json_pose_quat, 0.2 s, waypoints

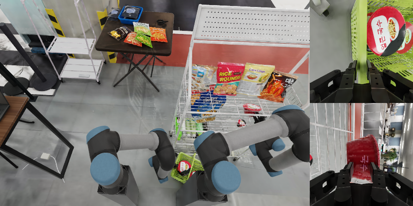R 538 -703 726, 94 7 -32, 32 3 95, 32. L 256 -134 188, -15 -35 -93, -36 -85 38, 17. Camera -165 48 1849, 56 2 -83, 6 -100 2
{"right": {"position": [0.538, -0.703, 0.726], "rotation": [0.395, 0.551, 0.598, 0.427], "gripper": 0.032}, "left": {"position": [0.256, -0.134, 0.188], "rotation": [0.187, 0.962, -0.193, -0.038], "gripper": 0.017}}

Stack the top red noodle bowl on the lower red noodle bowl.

{"right": {"position": [0.537, -0.702, 0.720], "rotation": [0.396, 0.551, 0.595, 0.431], "gripper": 0.041}, "left": {"position": [0.256, -0.135, 0.188], "rotation": [0.188, 0.962, -0.194, -0.038], "gripper": 0.000}}
